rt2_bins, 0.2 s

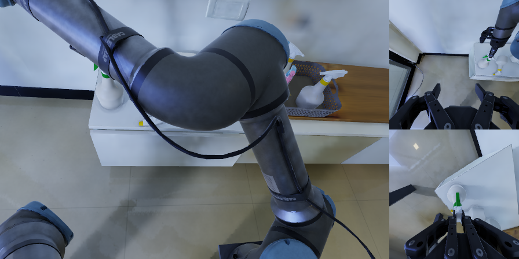R 591 111 191, -16 -25 -95, 85 -53 0, 14. L 372 371 418, 48 2 -88, 3 -100 -1, 88. Camera 10 -20 734, 52 -20 -83, -10 -98 17

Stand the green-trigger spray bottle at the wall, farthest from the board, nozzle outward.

0 128 128 129 128 128 128 254 128 128 128 128 128 128 0
